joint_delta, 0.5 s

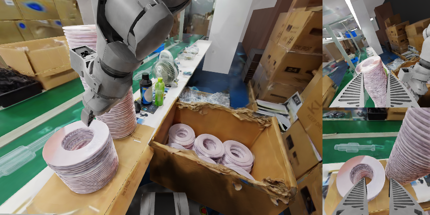R joints 70 -13 -109 -124 157 -19 -32, 207 228 272, 34 49 -80, 86 -51 6, 65. L joints 135 48 -135 -132 -82 55 -58, 143 331 574, 85 -46 -26, -52 -76 -39, 65. Base. Camera -113 26 543, 81 -1 -59, 0 -100 2

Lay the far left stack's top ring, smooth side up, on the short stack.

R564382508437505426512501 L500500500500500500500501 B500500500
